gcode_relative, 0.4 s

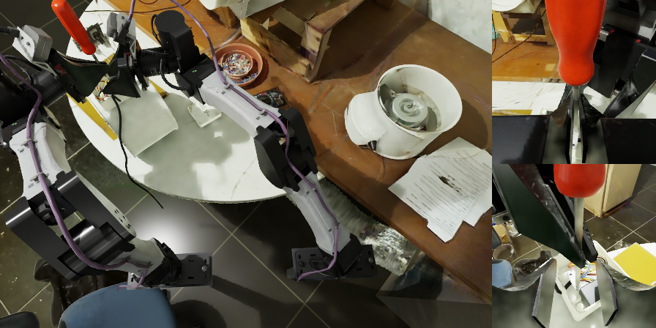R 395 311 261, -14 99 0, 99 14 -1, 45. L 400 307 301, 72 -70 -1, -69 -72 2, 5. Camera -44 24 798, 38 -2 -92, -5 -100 0

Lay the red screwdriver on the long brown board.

T1 G91 G1 X-1.0 Y-0.1 Z-0.7 A0.1 B0.2 C-0.1 S45.4
T2 G91 G1 X-0.1 Y0.4 Z-0.8 A-0.2 B0.2 C0.0 S0.0
